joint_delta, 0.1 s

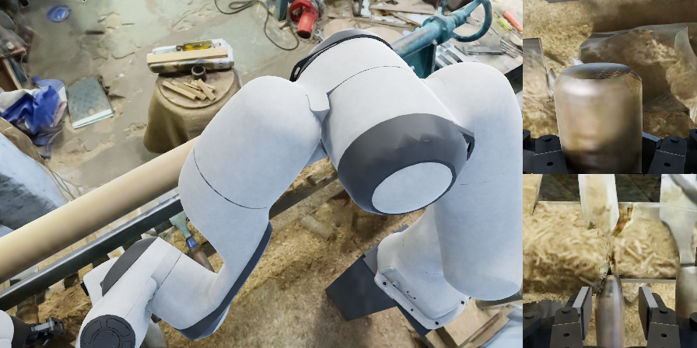R joints 40 32 30 -115 -62 138 68, 274 245 62, 40 1 -92, 2 -100 0, 35. L joints -31 -37 72 -168 59 138 127, 277 440 94, 0 0 -100, 11 99 0, 0. Camera 30 78 865, 37 -23 -90, -54 -84 -1

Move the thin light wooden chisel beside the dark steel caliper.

R495516506519522495475500 L500500500500500500500499
